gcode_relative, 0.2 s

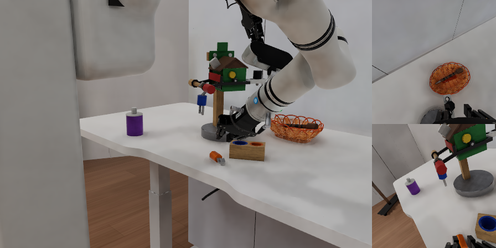R 234 -143 72, 24 77 -59, 81 -49 -32, 20. L 476 -55 283, 31 -18 -93, -55 -84 -2, 31. Camera -362 -607 282, 69 68 -24, 70 -71 0

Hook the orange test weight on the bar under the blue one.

T1 G91 G1 X-4.9 Y-7.6 Z-8.8 A-4.3 B-4.4 C3.3 S19.3
T2 G91 G1 X0.0 Y0.0 Z0.0 A0.0 B0.0 C0.0 S30.2
